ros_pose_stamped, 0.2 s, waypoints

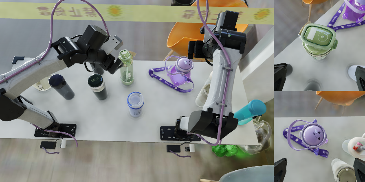R 285 -358 324, 49 0 -87, -2 -100 -1, 90. L 271 12 288, 44 -45 -78, -71 -70 0, 90. Camera -177 -99 926, 42 1 -91, 3 -100 0
right_pose: {position: {x: 0.2848, y: -0.3583, z: 0.3237}, orientation: {x: -0.967, y: 0.009, z: -0.256, w: 0.001}}
right_gripper: {position: 0.0896}
left_pose: {position: {x: 0.2707, y: 0.0121, z: 0.2882}, orientation: {x: 0.870, y: -0.361, z: 0.308, w: 0.130}}
left_gripper: {position: 0.0896}

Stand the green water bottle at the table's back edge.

left_pose: {position: {x: 0.2723, y: 0.0032, z: 0.2852}, orientation: {x: 0.907, y: -0.258, z: 0.321, w: 0.092}}
